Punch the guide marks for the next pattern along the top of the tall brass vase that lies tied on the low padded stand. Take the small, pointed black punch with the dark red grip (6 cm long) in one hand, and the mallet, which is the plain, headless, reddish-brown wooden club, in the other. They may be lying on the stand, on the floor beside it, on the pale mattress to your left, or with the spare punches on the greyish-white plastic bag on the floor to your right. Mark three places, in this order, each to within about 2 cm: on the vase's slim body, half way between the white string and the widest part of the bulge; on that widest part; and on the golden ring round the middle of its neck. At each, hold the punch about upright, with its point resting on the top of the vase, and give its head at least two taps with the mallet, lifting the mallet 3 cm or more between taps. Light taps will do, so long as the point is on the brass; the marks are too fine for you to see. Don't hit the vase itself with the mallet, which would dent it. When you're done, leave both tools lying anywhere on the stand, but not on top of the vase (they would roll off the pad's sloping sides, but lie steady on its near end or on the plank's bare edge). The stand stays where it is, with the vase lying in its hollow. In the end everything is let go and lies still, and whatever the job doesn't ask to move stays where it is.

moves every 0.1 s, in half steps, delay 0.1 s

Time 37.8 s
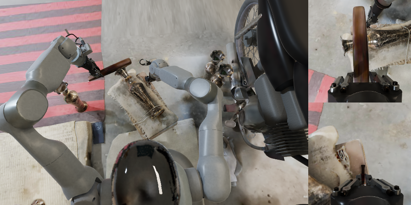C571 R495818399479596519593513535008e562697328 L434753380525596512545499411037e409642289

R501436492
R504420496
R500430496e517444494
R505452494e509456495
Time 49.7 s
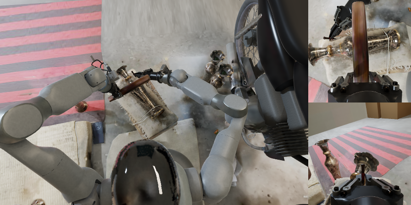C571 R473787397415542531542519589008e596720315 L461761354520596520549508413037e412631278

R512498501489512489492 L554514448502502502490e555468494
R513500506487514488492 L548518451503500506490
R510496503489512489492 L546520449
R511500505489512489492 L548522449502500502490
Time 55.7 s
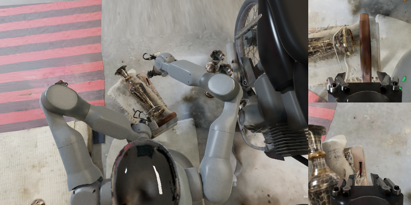C571 R499795398475594523589514543037e577683325 L496793315507594532551524418076e420668310

hold
hold
hold
hold
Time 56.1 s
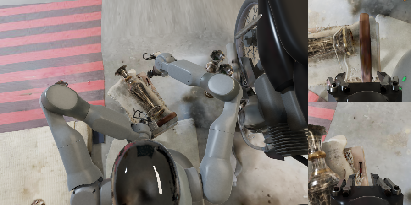C571 R499795398475594523589514543037e577683325 L496793315507594532551524418076e420668310

done
